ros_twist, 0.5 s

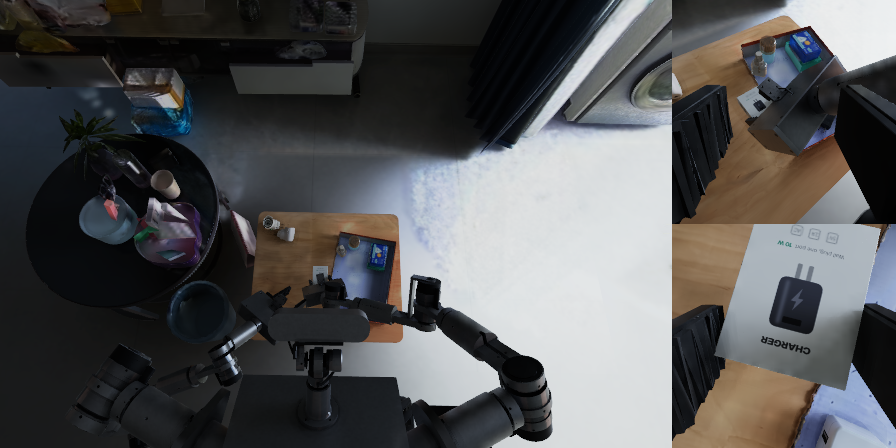R 380 22 70, 48 14 -86, 27 -96 -1, 62. L 276 92 318, 55 -53 -64, -61 -78 12, 53. Camera 63 -20 1529, 35 -1 -94, 2 -100 1

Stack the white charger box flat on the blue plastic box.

right_twist: {linear: {x: 0.003, y: 0.002, z: 0.132}, angular: {x: 0.00, y: 0.00, z: 0.00}}
right_gripper: {position: 0.021}
left_twist: {linear: {x: 0.000, y: 0.000, z: 0.000}, angular: {x: 0.00, y: 0.00, z: 0.00}}
left_gripper: {position: 0.053}
